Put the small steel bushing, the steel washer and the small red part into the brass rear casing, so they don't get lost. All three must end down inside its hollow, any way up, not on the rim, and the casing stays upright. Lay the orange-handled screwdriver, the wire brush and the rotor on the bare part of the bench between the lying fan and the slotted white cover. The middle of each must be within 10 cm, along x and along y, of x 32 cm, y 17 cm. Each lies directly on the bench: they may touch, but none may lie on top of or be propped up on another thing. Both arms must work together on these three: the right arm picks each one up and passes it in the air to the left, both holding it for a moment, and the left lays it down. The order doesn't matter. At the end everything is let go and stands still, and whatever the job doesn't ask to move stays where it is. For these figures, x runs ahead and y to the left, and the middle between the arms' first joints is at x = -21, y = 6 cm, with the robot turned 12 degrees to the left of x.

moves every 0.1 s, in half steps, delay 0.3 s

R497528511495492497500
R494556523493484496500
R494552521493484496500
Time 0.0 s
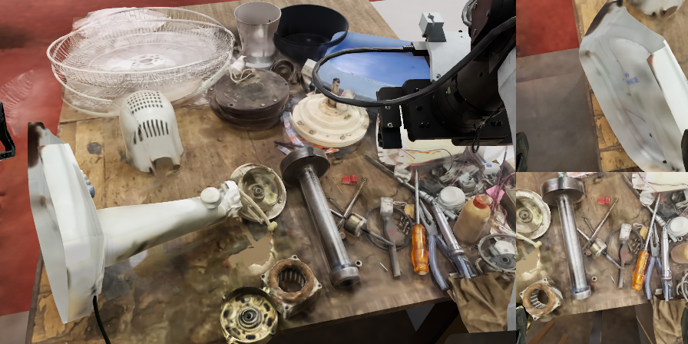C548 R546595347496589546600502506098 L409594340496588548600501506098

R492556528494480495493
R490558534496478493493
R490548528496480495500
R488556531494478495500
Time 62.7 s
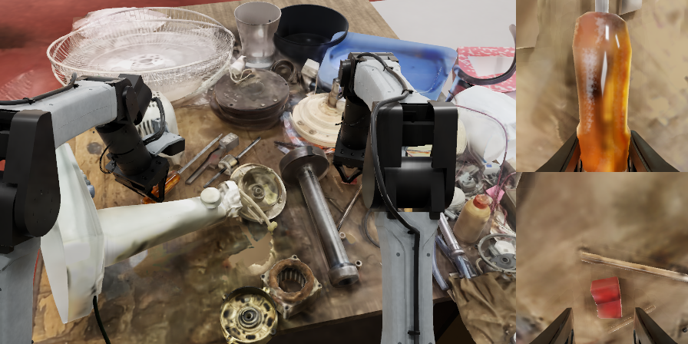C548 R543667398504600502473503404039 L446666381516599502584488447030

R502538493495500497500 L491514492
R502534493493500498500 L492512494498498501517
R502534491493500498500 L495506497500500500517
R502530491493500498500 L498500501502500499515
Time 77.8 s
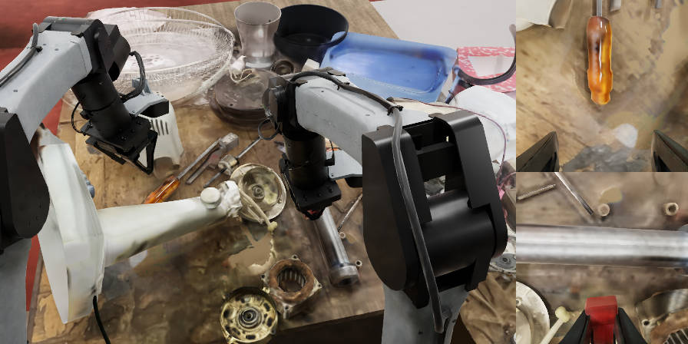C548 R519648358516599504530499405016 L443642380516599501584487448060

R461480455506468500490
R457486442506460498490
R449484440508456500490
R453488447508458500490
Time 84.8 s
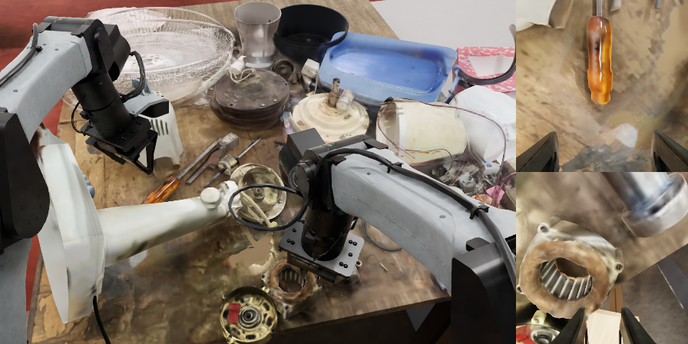C548 R517650330495600502590505456023 L443642380516599501584487448060

R563492523484512511500
R561496521485512513500
R553500524487514512500
R549504525487516512500
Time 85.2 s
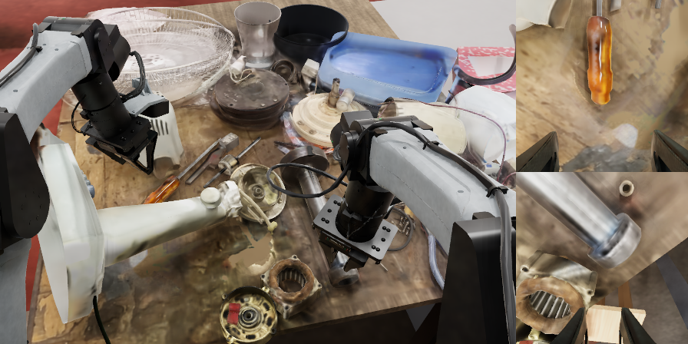C548 R529648335491600498583507444023 L443642380516599501584487448060

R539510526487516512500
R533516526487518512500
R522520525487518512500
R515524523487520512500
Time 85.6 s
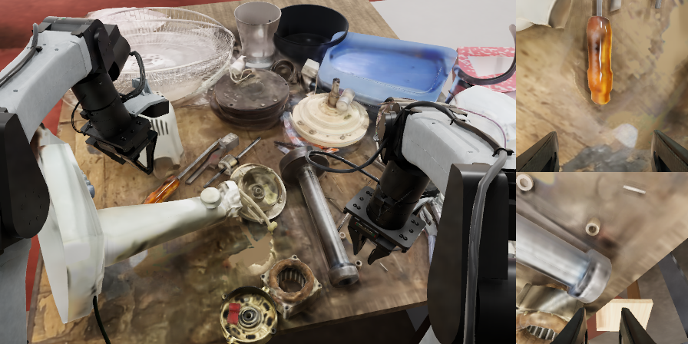C548 R539650339484598492575506434023 L443642380516599501584487448060

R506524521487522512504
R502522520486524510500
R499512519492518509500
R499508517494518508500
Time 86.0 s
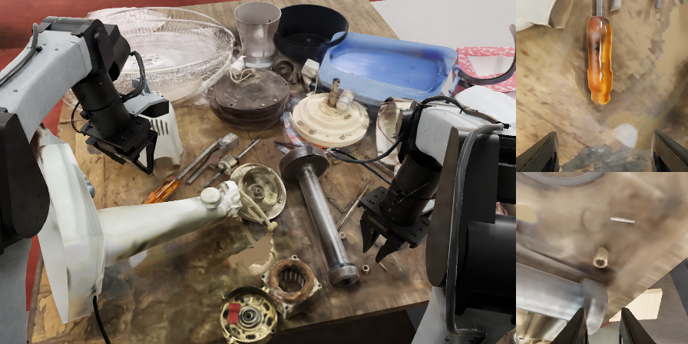C548 R543656343478596485567504426023 L443642380516599501584487448060

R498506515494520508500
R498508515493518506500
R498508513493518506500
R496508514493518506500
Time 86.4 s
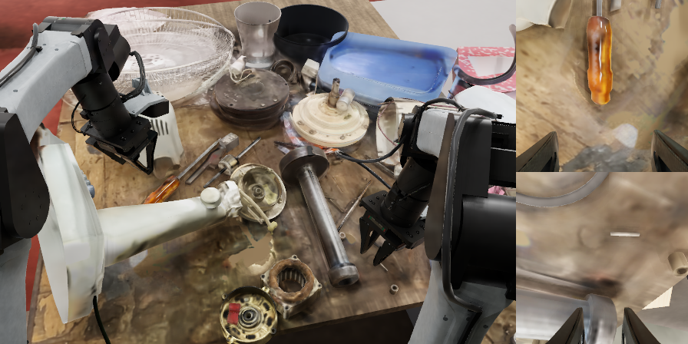C548 R543660345472594482559502419026 L443642380516599501584487448060

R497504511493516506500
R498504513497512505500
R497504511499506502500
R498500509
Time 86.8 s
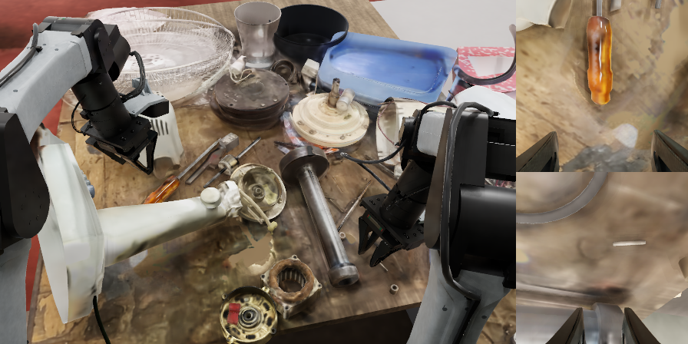C548 R542663346468593480552500415026 L443642380516599501584487448060

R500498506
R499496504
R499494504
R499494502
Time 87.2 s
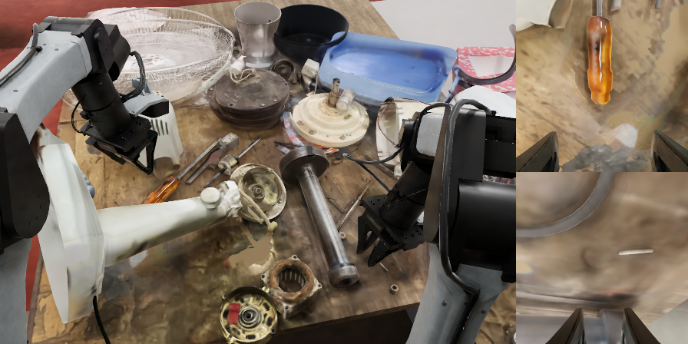C548 R542664347466592481549499413026 L443642380516599501584487448060

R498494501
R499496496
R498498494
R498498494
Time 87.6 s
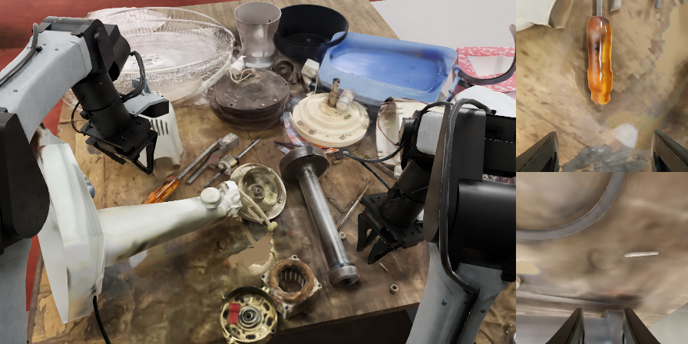C548 R542664348466592482549500413026 L443642380516599501584487448060

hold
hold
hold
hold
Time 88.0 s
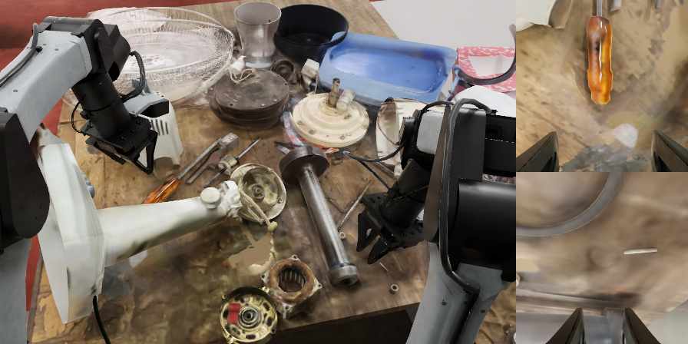C548 R542664347466592481549500413026 L443642380516599501584487448060

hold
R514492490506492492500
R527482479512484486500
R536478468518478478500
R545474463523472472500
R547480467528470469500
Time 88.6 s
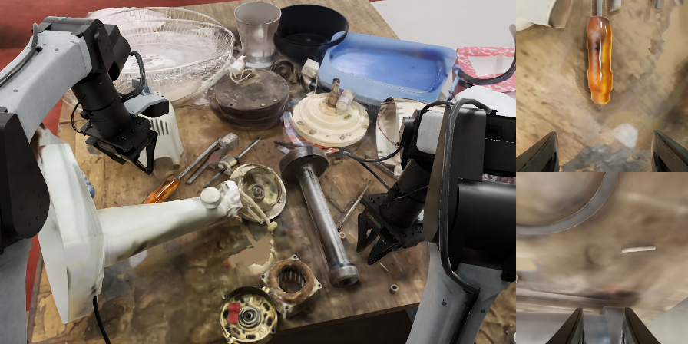C548 R542664347466592480549499413026 L443642380516599501584487448060

R544490474526470469500
R535498483522476475500
R533504490522476475500
R529506493522478475500
